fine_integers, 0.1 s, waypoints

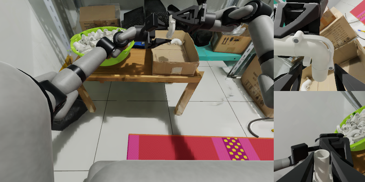R 604 -77 231, 8 99 6, 72 -2 -70, 25. L 602 -63 173, 13 -99 -7, -70 -5 -71, 49. Base. Camera 66 59 399, 70 0 -72, 0 -100 0
60350,-7651,23142,-14510,-5426,-7044,2542,60223,-6269,17260,8945,-18139,17957,4902,0,0,0

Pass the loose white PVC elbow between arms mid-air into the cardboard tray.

60182,-7691,22610,-14482,-5546,-7068,1446,60323,-5956,17222,9112,-18155,17875,5002,-29,-18,0
